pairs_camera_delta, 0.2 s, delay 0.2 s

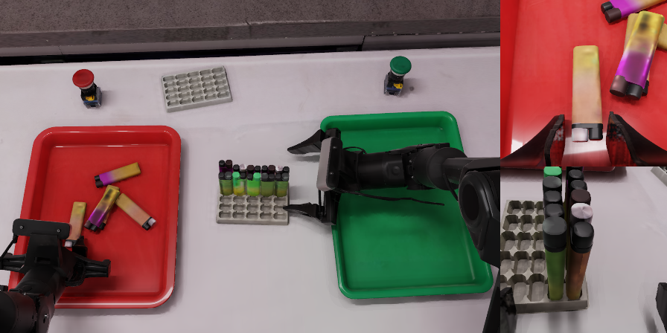R 72 21 926, -84 9 53, 11 -94 33, 99. L -292 125 887, -3 -31 95, 99 8 6, 31. Camera 871, 0 -43 -90

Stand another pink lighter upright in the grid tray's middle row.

R: position x=+1 y=+6 z=+4 rotation rx=+0.6 ry=+0.9 rz=-1.5 grip=+1 | L: position x=+1 y=-3 z=+5 rotation rx=+0.8 ry=-0.5 rz=+0.7 grip=-1
